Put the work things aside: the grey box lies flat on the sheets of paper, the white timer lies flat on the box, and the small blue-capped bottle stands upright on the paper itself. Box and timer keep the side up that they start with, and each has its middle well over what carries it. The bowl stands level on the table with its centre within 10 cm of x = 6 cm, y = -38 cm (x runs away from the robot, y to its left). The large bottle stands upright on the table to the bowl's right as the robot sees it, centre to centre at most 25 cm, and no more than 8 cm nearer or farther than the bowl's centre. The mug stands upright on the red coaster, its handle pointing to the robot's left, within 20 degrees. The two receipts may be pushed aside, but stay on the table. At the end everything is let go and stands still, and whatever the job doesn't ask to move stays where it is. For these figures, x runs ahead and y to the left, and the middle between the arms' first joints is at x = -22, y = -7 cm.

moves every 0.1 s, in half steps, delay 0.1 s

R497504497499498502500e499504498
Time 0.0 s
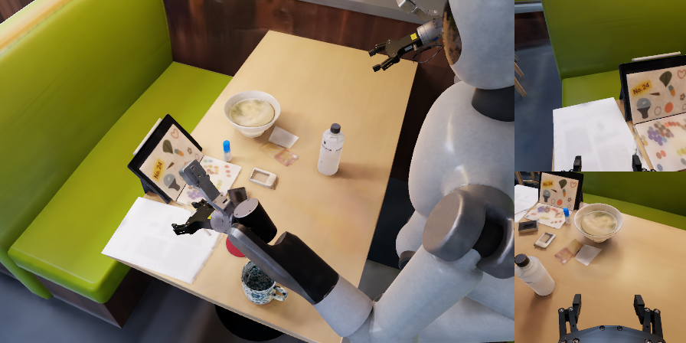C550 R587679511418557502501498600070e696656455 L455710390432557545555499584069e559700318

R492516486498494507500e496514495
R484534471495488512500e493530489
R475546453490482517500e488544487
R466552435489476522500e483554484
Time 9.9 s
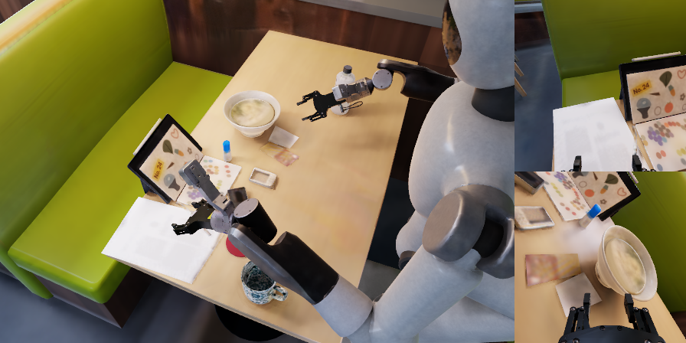C550 R532718495411545496465435568045e668685474 L455710390432557545555499584069e559700318

R429512490522490496500
R447504496516492498500
R472500497508496498500
R489496499
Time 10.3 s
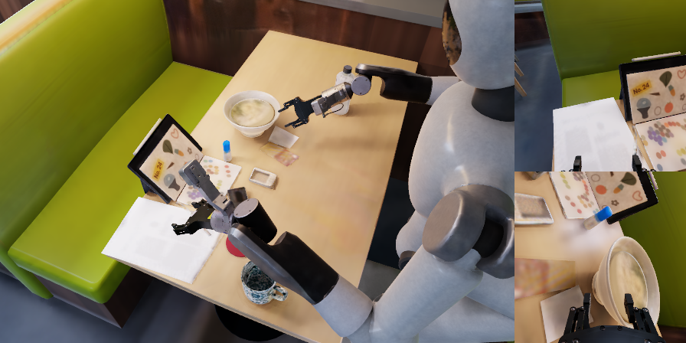C550 R520721493413549497458428555045e656687482 L455710390432557545555499584069e559700318

hold
hold
hold
R485508498500500500495
R472516495500500500495
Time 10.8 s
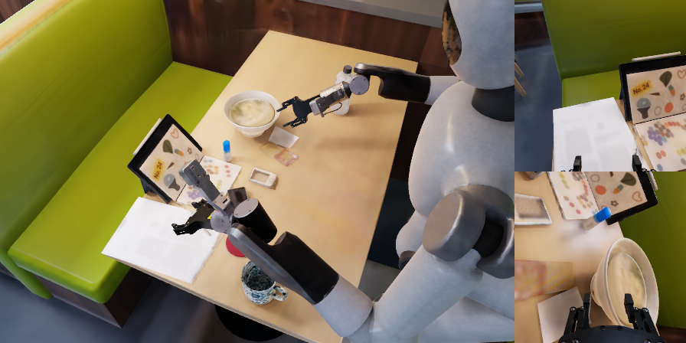C550 R518722493413550497457428555045e654688482 L455710390432557545555499584069e559700318

R459520495
R453520496
R458516497
R466512497
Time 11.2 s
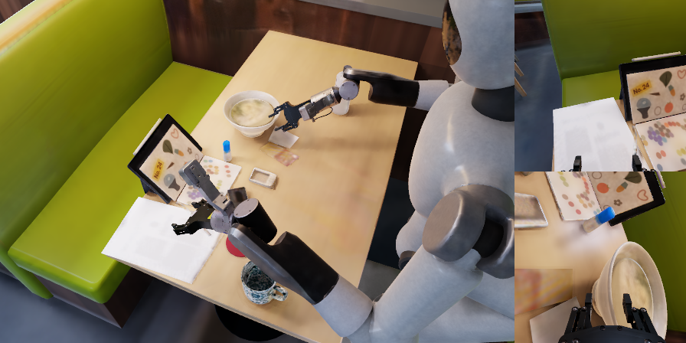C550 R511726492414550497457429555041e647691482 L455710390432557545555499584069e559700318

R470510498
R472510497
R483504498
R493498498
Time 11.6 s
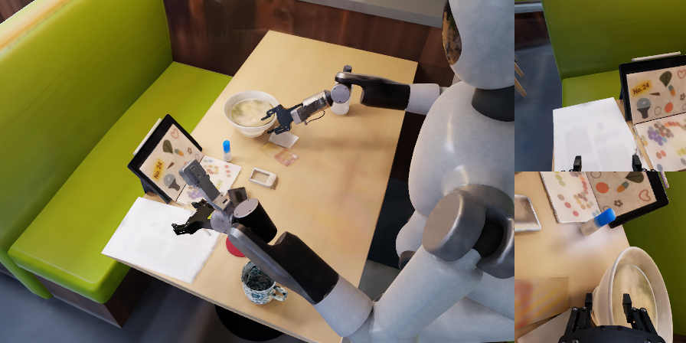C550 R506729492413550497457428555041e642693481 L455710390432557545555499584069e559700318

hold
hold
R500498500501500502460
R500498500501500502460
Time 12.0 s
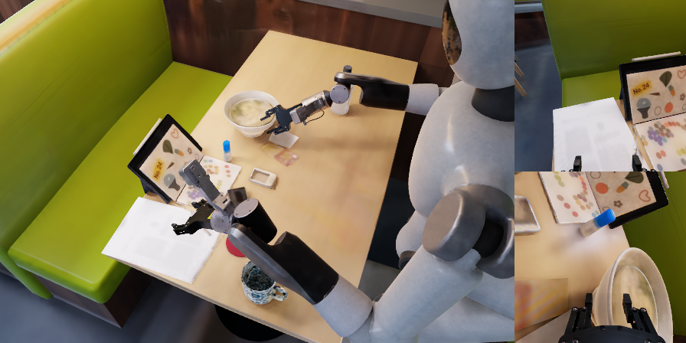C550 R506729492413550497457428555034e641693481 L455710390432557545555499584069e559700318

R499500498500500500473
R499496502501500502487
R498494499501498502489
R498494501501500502489
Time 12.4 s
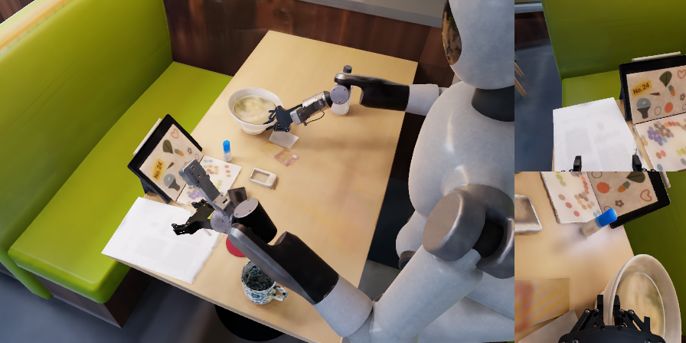C550 R506730492413550497457429555012e642693481 L455710390432557545555499584069e559700318

R497494503501500502489
R497484503
R499474502
R499466502
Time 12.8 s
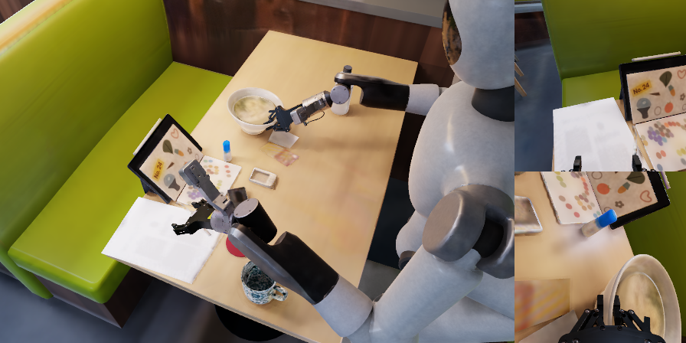C550 R506729492413550497457429555012e642693481 L455710390432557545555499584069e559700318

R497466503
R499470502
R497468503
R497476503
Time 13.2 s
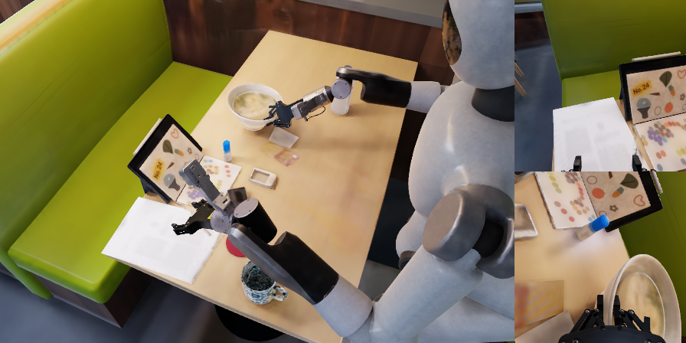C550 R506724492414550497457429555012e642692482 L455710390432557545555499584069e559700318

R497486503
R497492503
R497494503
R499494502
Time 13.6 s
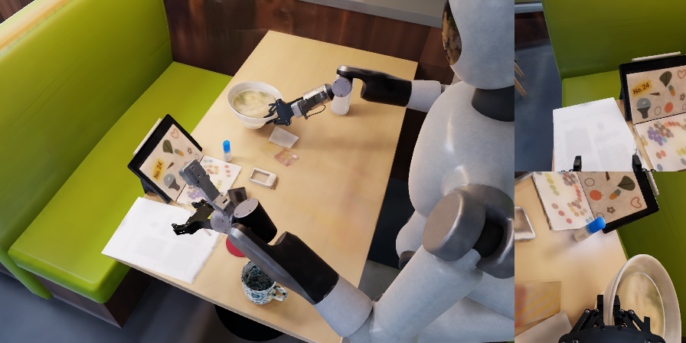C550 R506722492413550497457428555012e642692482 L455710390432557545555499584069e559700318

R499496502
R499496502
hold
hold
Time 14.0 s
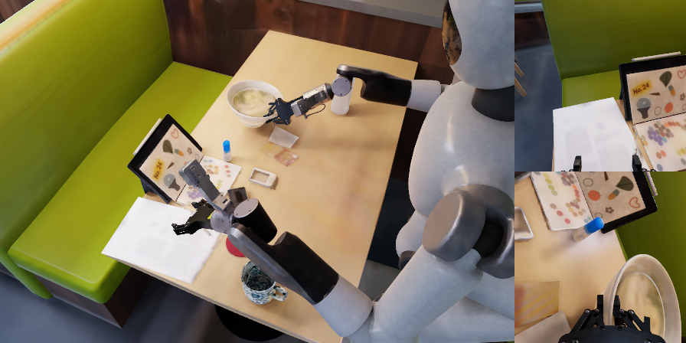C550 R506722492413549497457428555012e642692483 L455710390432557545555499584069e559700318

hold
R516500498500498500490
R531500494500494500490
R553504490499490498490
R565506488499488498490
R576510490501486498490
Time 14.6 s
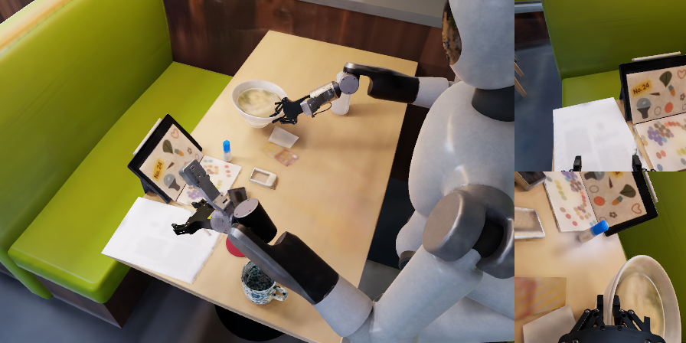C550 R512719490412548492455427552006e649689483 L455710390432557545555499584069e559700318

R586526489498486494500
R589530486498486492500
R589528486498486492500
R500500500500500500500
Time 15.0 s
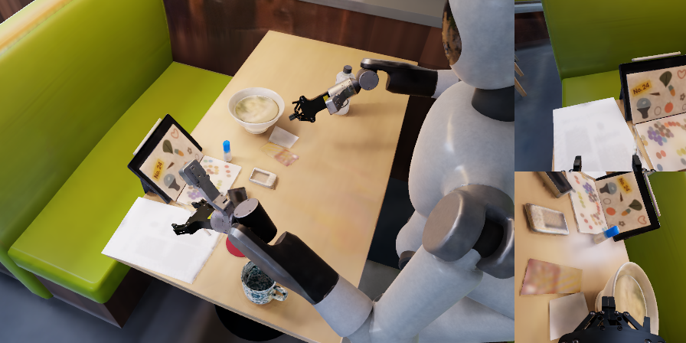C550 R526718488413546482451426546000e660682484 L455710390432557545555499584069e559700318

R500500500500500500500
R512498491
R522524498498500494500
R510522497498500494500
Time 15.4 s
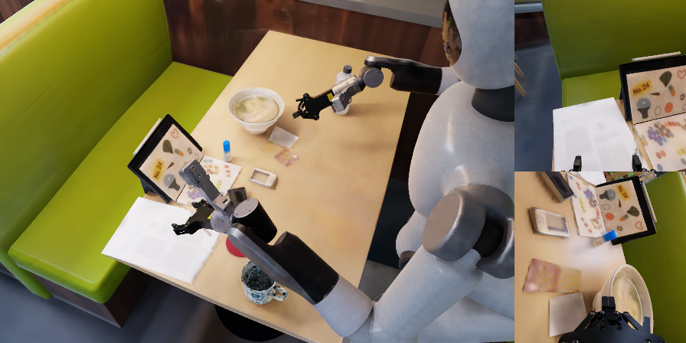C550 R527715488412544481452424544000e663680484 L455710390432557545555499584069e559700318

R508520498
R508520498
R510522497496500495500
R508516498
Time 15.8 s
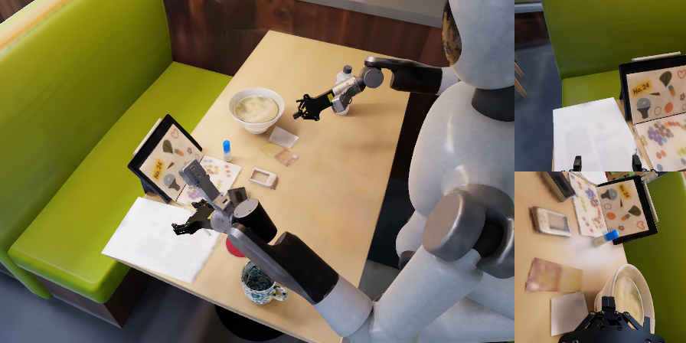C550 R528716488413545481451425544000e663680484 L455710390432557545555499584069e559700318

R506510498
R502506499
hold
hold
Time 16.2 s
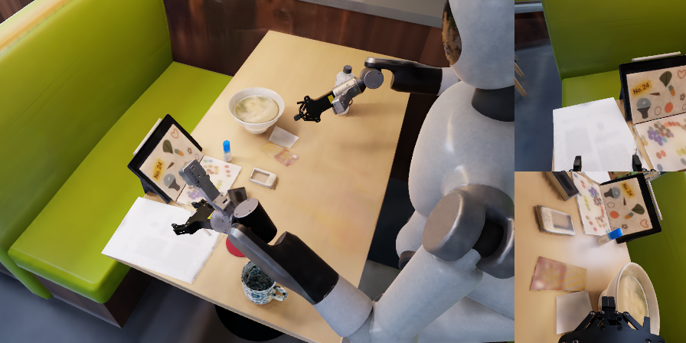C550 R528717488413546481450426545000e663680484 L455710390432557545555499584069e559700318

hold
hold
R499502504503504497540
R496504509508508492540
R493504512513514486531
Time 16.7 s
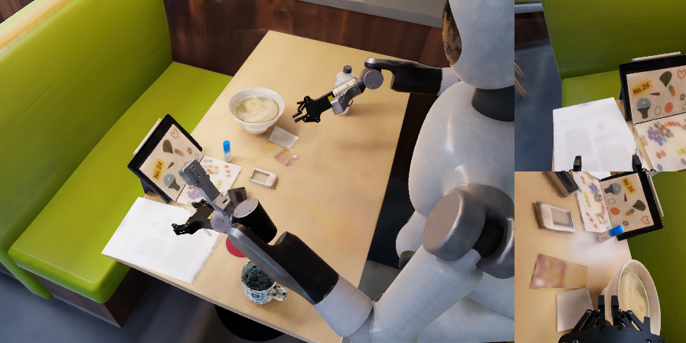C550 R528718489414548483450427546019e663680484 L455710390432557545555499584069e559700318

R490504517517518485511
R487506520520520482500
R486508525523522477500
R485502521519520480500
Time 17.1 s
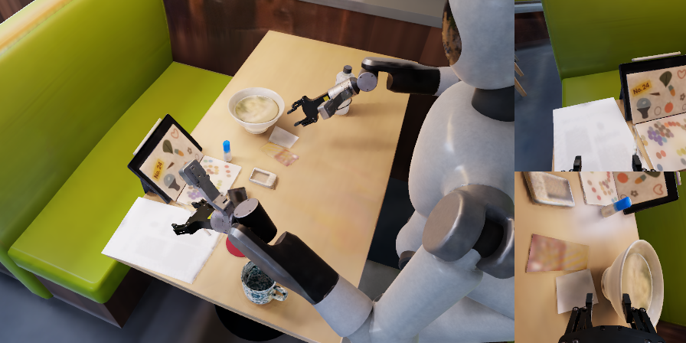C550 R527722494421562503446429545039e659681486 L455710390432557545555499584069e559700318

R484498519517516485500
R487498514514512490500
R488496509511508493500
R493496504505504496500
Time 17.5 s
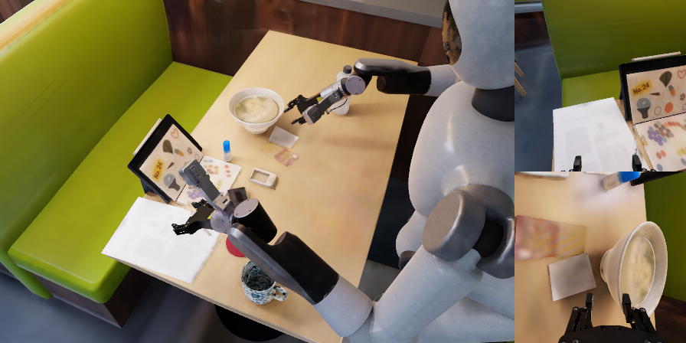C550 R526723497430569519443430543039e651681490 L455710390432557545555499584069e559700318

R494494502
hold
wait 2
R485502506
R472508510501500504500
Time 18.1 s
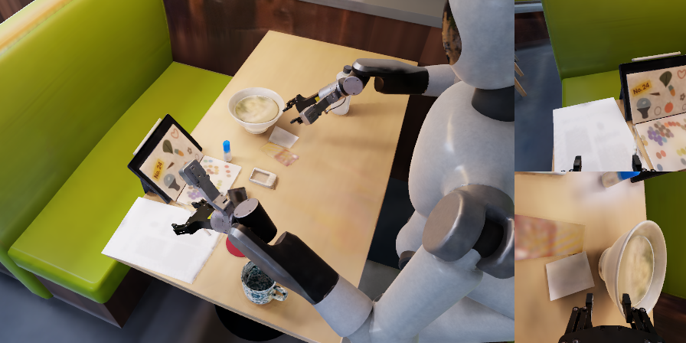C550 R524723498431569521443430543039e649682490 L455710390432557545555499584069e559700318

R459512511502500506500
R458516512
R463516510
R471514508
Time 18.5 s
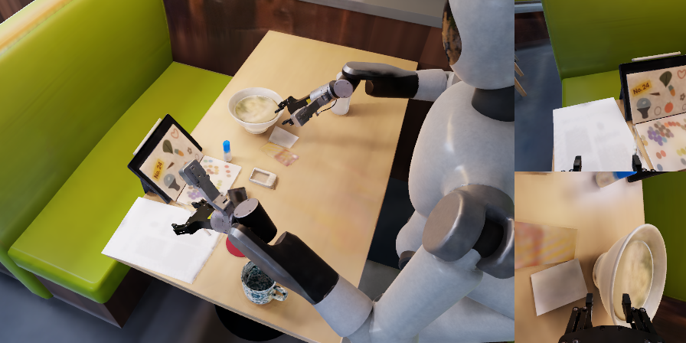C550 R518726500430568522444429542039e643685489 L455710390432557545555499584069e559700318

R477516506
R477514506
R486508504
R494500502
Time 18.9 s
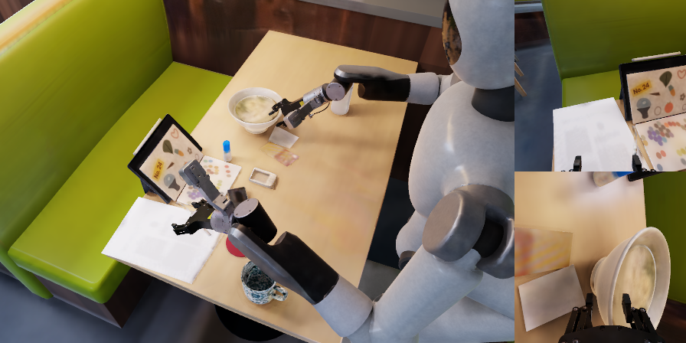C550 R513730501430568522444429543039e639687488 L455710390432557545555499584069e559700318

hold
hold
R498498501501500502461
R498498501501500502461
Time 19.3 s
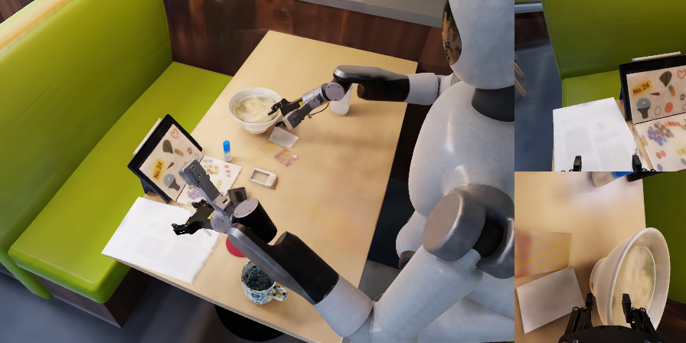C550 R513730501429567522445428542033e639687488 L455710390432557545555499584069e559700318

R500500500500500500474
R499494502501500502486
R499494502501500502486
R499494502501500502486
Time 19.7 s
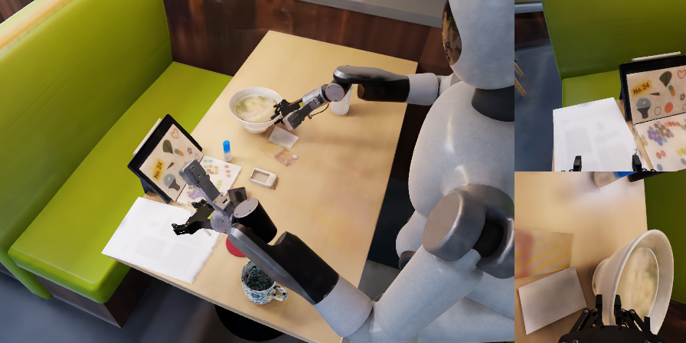C550 R513730501430568521444429543015e639687488 L455710390432557545555499584069e559700318

R499484502
R499476502
R497468503
R495464504
R495462504
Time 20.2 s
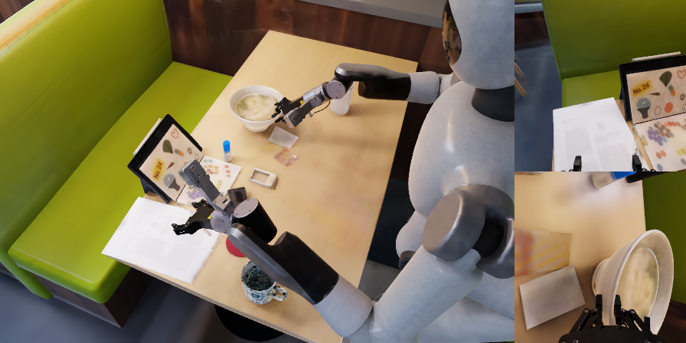C550 R514728501430568521444429543015e639687489 L455710390432557545555499584069e559700318

R495464505
R495476505
R495484504
R497490503
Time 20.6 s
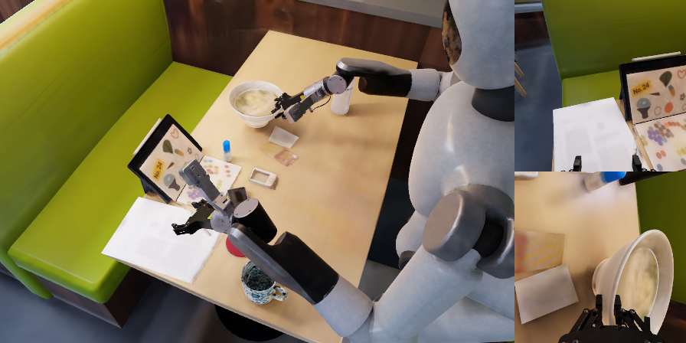C550 R513724501430568521444429543015e639686490 L455710390432557545555499584069e559700318

R497490503
R497490503
R497492503
R497494503
R499496502
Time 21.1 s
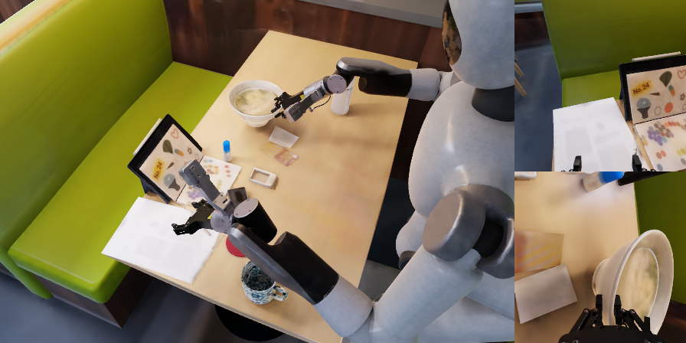C550 R513723501430568521444429543015e639685490 L455710390432557545555499584069e559700318

R499496502
hold
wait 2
R514500496500496500490
R529500492500492500490
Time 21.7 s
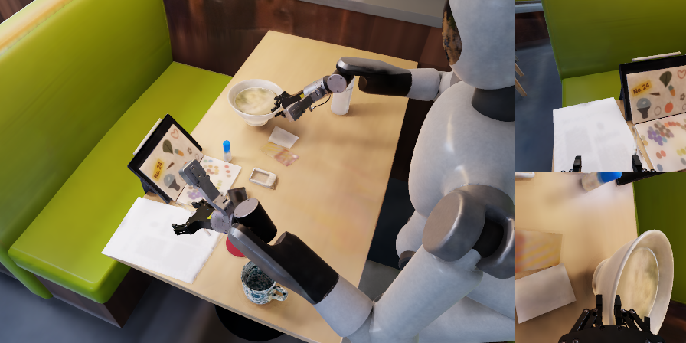C550 R513722501429567521445428542015e640685490 L455710390432557545555499584069e559700318

R551504490502488499490
R565508486501486498490
R575510486501486498490
R581512484499484498490
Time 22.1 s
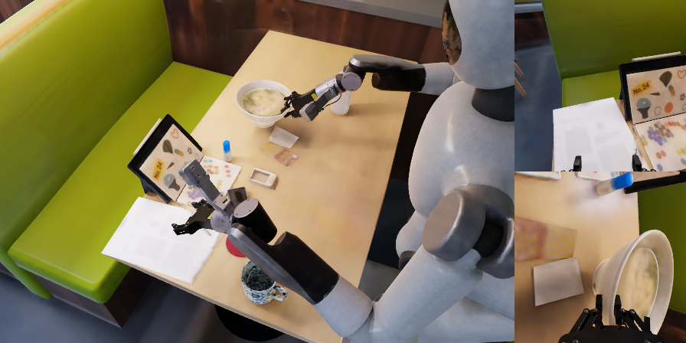C550 R522721499426566515442427536015e650680491 L455710390432557545555499584069e559700318

R585514483499484496490
R585516485500484494490
R585514483501484496490
R585514483499484496490
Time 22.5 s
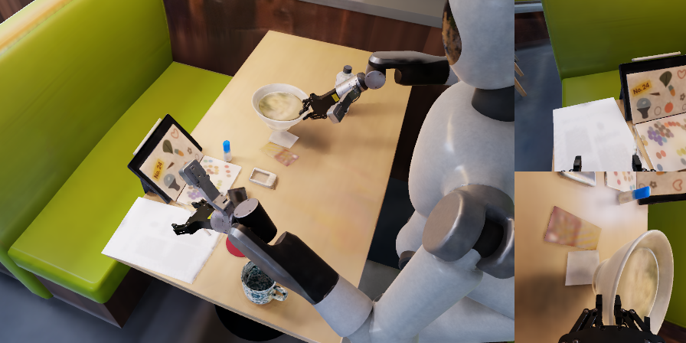C550 R537720495425566505438427528015e666670490 L455710390432557545555499584069e559700318

R586516483499484496490
R587516485499486496490
R585512483497488497490
R583510484497486497490
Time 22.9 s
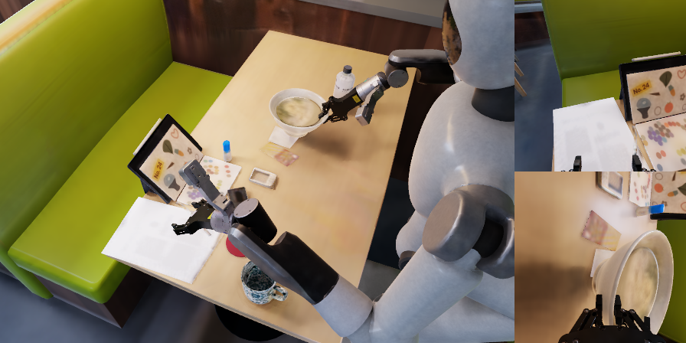C550 R553721491425566496434427519015e680664481 L455710390432557545555499584069e559700318

R583510484497486497490
R583510486499486496490
R575518486499488498490
R567524488498490499490
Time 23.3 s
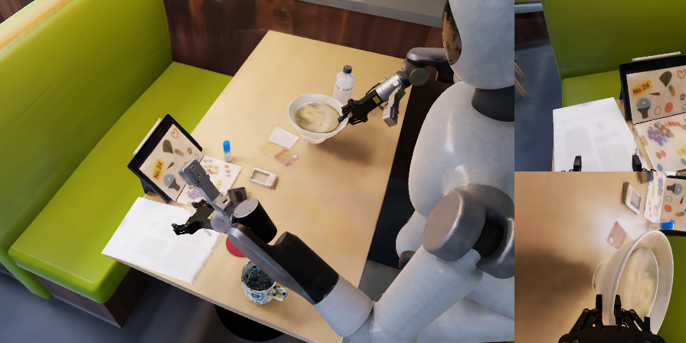C550 R568722488427567487432427509015e689660471 L455710390432557545555499584069e559700318

R542538495495496497490
R519546501
R507538496
R503526495
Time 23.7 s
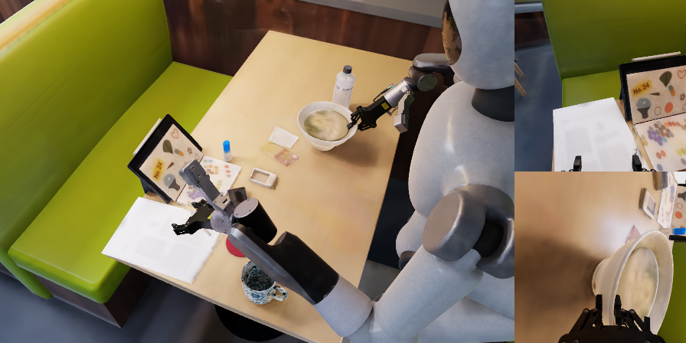C550 R575728487428568484431428507015e691659467 L455710390432557545555499584069e559700318

R501514496
R501506498
R501504498
R501504498
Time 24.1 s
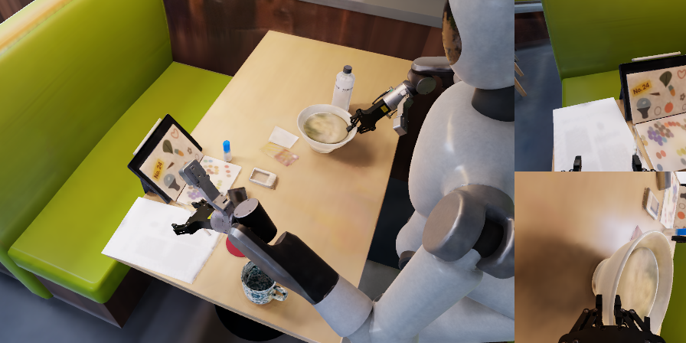C550 R575730487428567484431428507015e691660467 L455710390432557545555499584069e559700318

R501502498
R503502497
R503504497
R503504497
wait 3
R502502499499500498522
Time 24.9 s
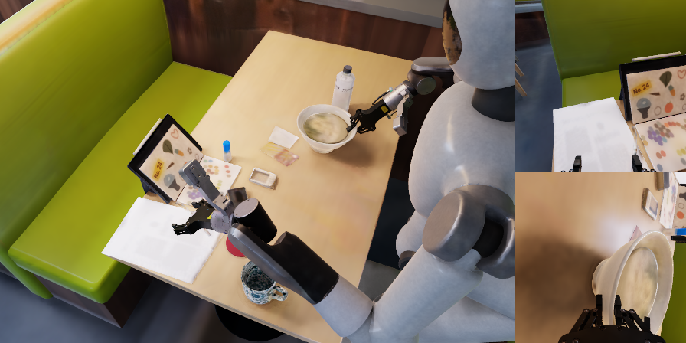C550 R575730487428567483431428508015e691660467 L455710390432557545555499584069e559700318

R502502499499500498522
R504504501501500498517
R504506501
R502504501
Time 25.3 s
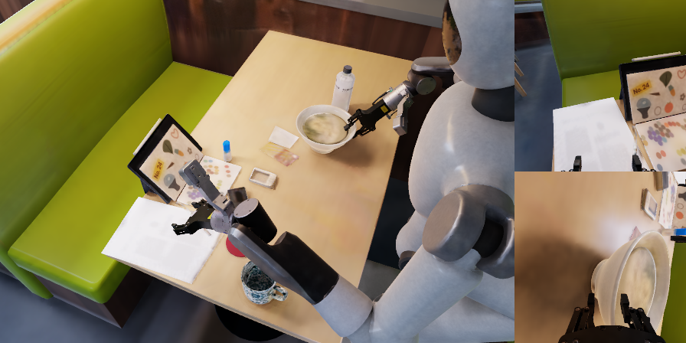C550 R575730486428567483431428509035e691660467 L455710390432557545555499584069e559700318

hold
hold
R514488498
R526476497
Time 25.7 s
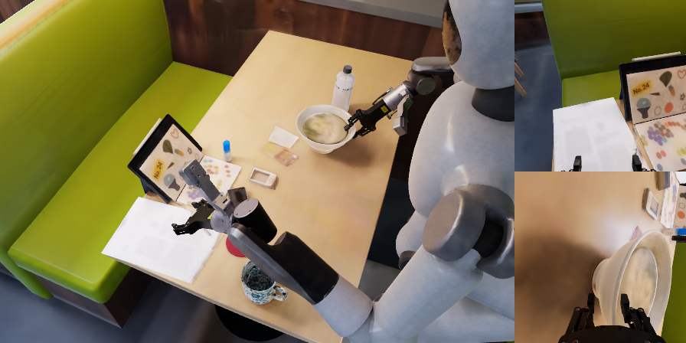C550 R575730486428567483431428508035e691659466 L455710390432557545555499584069e559700318

R541454497
R549436497
R544426502
R535420507e518492445
